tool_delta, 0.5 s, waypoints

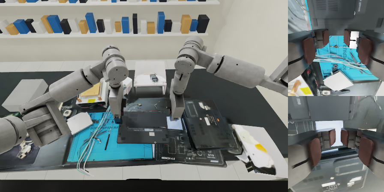R 175 725 446, 9 98 17, 4 -18 98, 24. L -143 727 429, -6 100 0, -4 0 -100, 49. Base. Camera 786, 0 77 64, 100 0 0

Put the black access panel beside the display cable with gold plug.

R500500499499500500504 L499500499501500500499
